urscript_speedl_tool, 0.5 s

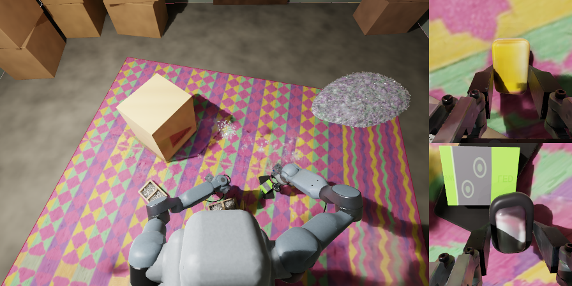R 433 1371 336, 2 100 -4, 79 1 62, 43. L 13 1413 322, -10 99 8, 62 0 78, 32. Camera 1440, 1 90 44, 100 -1 0

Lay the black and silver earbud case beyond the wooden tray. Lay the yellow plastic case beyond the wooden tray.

speedl(in_tool([0.156, -0.181, -0.006, 0.02, -0.01, 0.46]), a=5) # right
rq_move(255) # right
speedl(in_tool([0.001, 0.001, 0.011, -0.02, 0.00, 0.00]), a=5) # left
rq_move(143) # left
